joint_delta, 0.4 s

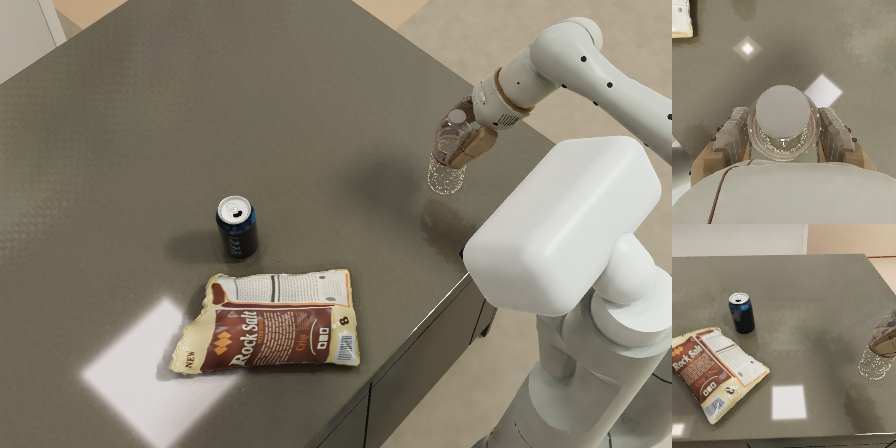R joints -37 7 35 77 19 73 -45, 404 -242 130, 42 39 -82, 69 -73 0, 66. Camera -17 550 1305, 34 -39 -86, -76 -65 0

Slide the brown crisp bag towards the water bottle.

R498499502503502499496552
